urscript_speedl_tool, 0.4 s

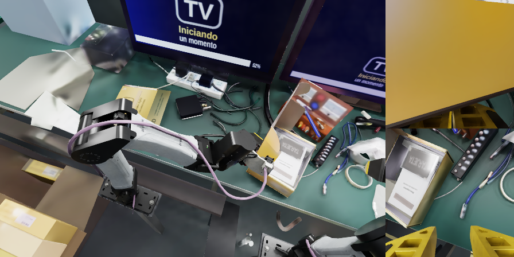R 498 542 225, -20 82 54, 95 29 -10, 30. L 205 580 339, 74 39 55, -27 92 -29, 0. Camera 750, 0 83 56, 100 0 0

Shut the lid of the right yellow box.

speedl(in_tool([0.000, 0.000, 0.000, 0.00, 0.00, 0.00]), a=5) # right
rq_move(174) # right
speedl(in_tool([0.105, 0.021, 0.051, -0.30, 0.13, -0.22]), a=5) # left
rq_move(255) # left
